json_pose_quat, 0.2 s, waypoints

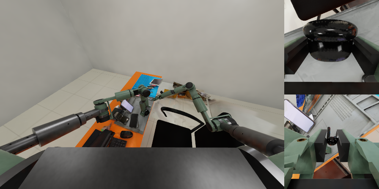R 628 -126 124, 14 73 -67, 51 -63 -58, 16. L 530 -37 8, -12 -13 -98, -77 63 1, 62. Base. Camera 104 -1 753, 69 1 -73, 0 -100 -1
{"right": {"position": [0.628, -0.126, 0.124], "rotation": [0.370, -0.887, -0.219, -0.169], "gripper": 0.016}, "left": {"position": [0.530, -0.037, 0.008], "rotation": [0.084, 0.426, -0.900, 0.034], "gripper": 0.062}, "base": [0.000, 0.000, 0.000]}

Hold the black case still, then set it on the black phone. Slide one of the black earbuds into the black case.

{"right": {"position": [0.628, -0.125, 0.125], "rotation": [0.374, -0.885, -0.220, -0.169], "gripper": 0.009}, "left": {"position": [0.531, -0.035, 0.008], "rotation": [0.084, 0.425, -0.901, 0.034], "gripper": 0.067}}
